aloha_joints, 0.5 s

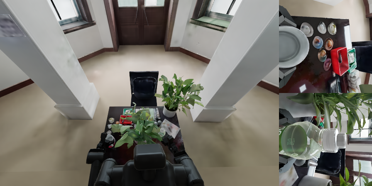R joints 30 -22 5 -115 -12 2 14, 375 -167 136, 85 46 -26, 48 -88 0, 66. L joints 29 24 21 -125 12 48 -25, 350 367 97, 68 -18 -71, -26 -97 0, 89. Camera -48 28 1284, 65 1 -76, -1 -100 -3
[0.514, 0.420, 0.364, -2.188, 0.215, 0.845, -0.445, 0.84, 0.517, -0.375, 0.091, -2.006, -0.207, 0.043, 0.245, 0.62]

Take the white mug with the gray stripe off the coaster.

[0.629, 0.453, 0.374, -2.219, 0.204, 0.744, -0.519, 0.56, 0.503, -0.379, 0.088, -1.999, -0.213, 0.049, 0.245, 0.37]
